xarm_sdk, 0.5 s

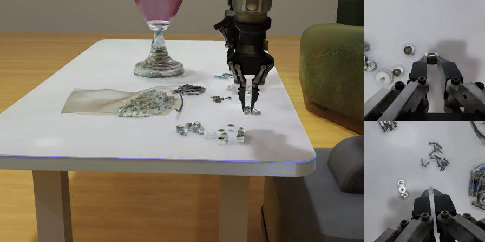R 249 -87 68, 11 48 -87, 99 -14 5, 8. L 223 239 53, 1 -20 -98, -100 4 -2, 14. Camera 286 1347 365, 6 -95 -30, -100 -7 0
right.set_servo_cartesian([248.7, -87.2, 67.9, 177.0, -29.1, 83.5])
right.set_gripper_position(73)
left.set_servo_cartesian([222.7, 239.1, 52.5, -178.9, -11.8, -92.6])
left.set_gripper_position(134)

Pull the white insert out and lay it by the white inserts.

right.set_servo_cartesian([248.5, -132.5, 21.4, 180.1, -21.7, 80.0])
right.set_gripper_position(0)
left.set_servo_cartesian([218.2, 247.5, 16.0, -179.7, -10.1, -92.0])
left.set_gripper_position(0)
